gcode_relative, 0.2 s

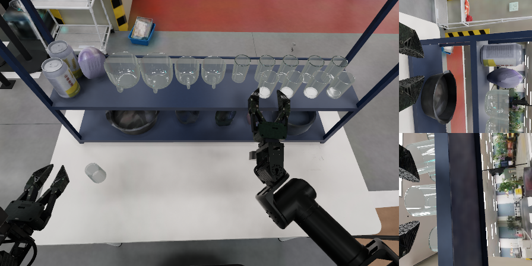R 608 -227 306, 97 -9 22, 8 99 8, 58. L 402 391 208, 96 -13 -25, -13 -99 0, 28. Camera 148 16 849, 49 -5 -87, -3 -100 3

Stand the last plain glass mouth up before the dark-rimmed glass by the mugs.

T1 G91 G1 X-37.3 Y1.3 Z1.7 A17.5 B-1.5 C3.9 S58.5
T2 G91 G1 X-0.7 Y0.5 Z-1.5 A0.2 B0.2 C-0.2 S29.6
